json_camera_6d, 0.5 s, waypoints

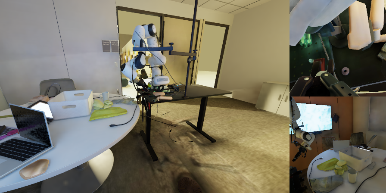R 38 -71 1048, 63 49 60, 20 65 -73, 69. Camera 445, 0 -96 -30
{"arm": {"position": [0.038, -0.071, 1.048], "rotation": [0.752, -0.582, -0.310, 0.200, 0.649, -0.734], "gripper": 0.069}}

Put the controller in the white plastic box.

{"arm": {"position": [0.052, -0.058, 1.036], "rotation": [0.725, -0.566, -0.393, 0.180, 0.706, -0.685], "gripper": 0.069}}
